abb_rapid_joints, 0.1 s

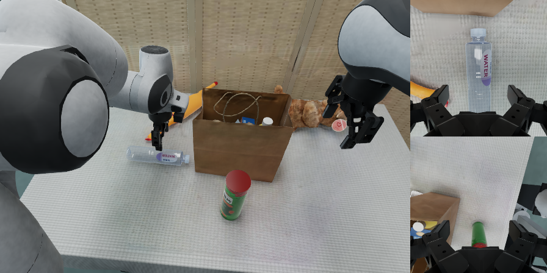R joints 7 -30 -3 -133 -1 101 39, 384 -228 390, -3 0 -100, -98 -18 3, 85. L joints 4 13 -8 -128 5 135 39, 521 216 122, -9 3 -100, -100 3 9, 85. Camera 7 40 789, 63 3 -78, 9 -100 3
T_ROB_R: MoveAbsJ [6.6,-30.2,-2.8,-133.1,-1.2,101.1,39.1], vmax, fine, tool0;
T_ROB_R: g_MoveTo 84.7;
T_ROB_L: MoveAbsJ [4.3,12.9,-8.5,-127.9,4.9,135.4,39.2], vmax, fine, tool0;
T_ROB_L: g_MoveTo 84.5;

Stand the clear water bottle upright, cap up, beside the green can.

T_ROB_R: g_MoveTo 85.0;
T_ROB_L: MoveAbsJ [3.5,14.7,-7.6,-126.1,7.8,133.5,36.7], vmax, fine, tool0;
T_ROB_L: g_MoveTo 84.8;
